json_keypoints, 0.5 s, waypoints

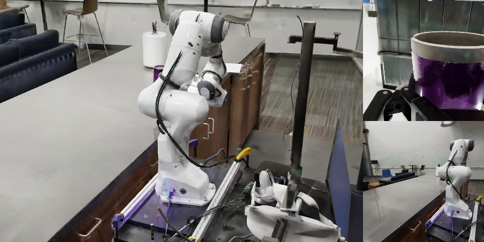R 524 310 232, -1 100 7, -100 -1 0, 78. Camera -1197 -534 865, 85 35 -39, 39 -92 0
{"arm": {"points": [525.3, 190.4, 223.5, 573.1, 310.6, 232.0, 474.7, 309.5, 232.1]}}

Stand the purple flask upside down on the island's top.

{"arm": {"points": [524.4, 190.6, 176.8, 552.9, 310.5, 185.5, 494.2, 310.1, 185.5]}}
